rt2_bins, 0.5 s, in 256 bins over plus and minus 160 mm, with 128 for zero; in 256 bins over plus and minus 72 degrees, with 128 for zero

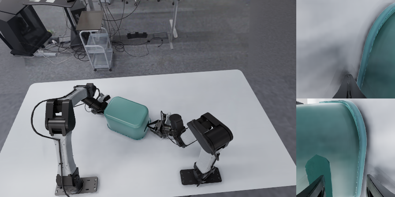R 273 -80 37, 39 82 -41, -17 -38 -91, 48. L 397 184 13, -16 -54 -83, -23 -80 56, 0. Camera -93 -49 889, 56 -3 -83, -7 -100 -1

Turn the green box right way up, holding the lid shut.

0 132 142 119 125 131 129 130 122 121 121 129 130 128 255
